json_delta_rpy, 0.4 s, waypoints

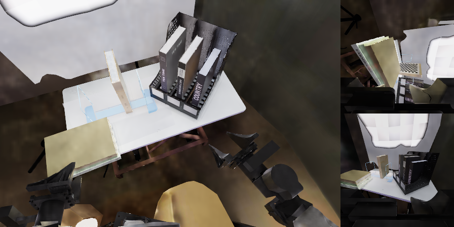R 304 40 165, 70 71 -8, 72 -70 0, 74. L 123 470 157, 85 38 -37, 40 0 92, 74. Camera 93 168 744, 44 8 -90, 19 -98 0

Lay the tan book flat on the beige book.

{"right": {"position": {"x": -0.1, "y": 0.1, "z": 0.2}, "rotation": {"roll": 0.0, "pitch": -0.1, "yaw": 0.1}}, "left": {"position": {"x": 45.6, "y": -32.0, "z": 15.7}, "rotation": {"roll": 30.6, "pitch": 12.9, "yaw": -4.1}}}
